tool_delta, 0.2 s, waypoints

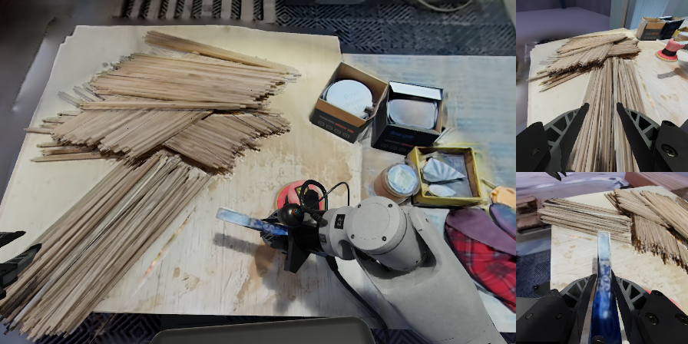R 13 648 160, -65 73 22, 32 0 95, 29. L -439 639 133, 40 64 65, 85 0 -52, 50. Camera 789, 0 92 39, 100 0 0

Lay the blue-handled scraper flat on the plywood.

R532457534511500487471 L500500500500500500501
